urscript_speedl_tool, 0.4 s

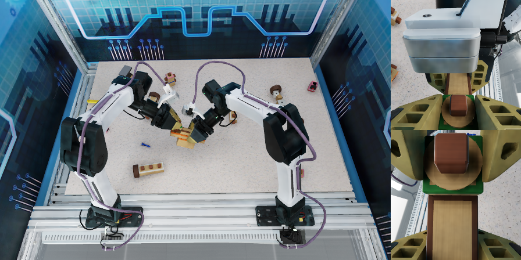R -36 788 418, -74 50 -45, -10 58 81, 31. L -75 739 448, 84 49 -23, 10 -57 -82, 30. Camera 933, -2 87 49, 100 2 0

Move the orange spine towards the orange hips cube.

speedl(in_tool([0.006, 0.000, -0.012, 0.00, -0.01, 0.01]), a=5) # right
rq_move(207) # right
speedl(in_tool([0.001, -0.001, -0.001, 0.00, 0.00, 0.00]), a=5) # left
rq_move(206) # left
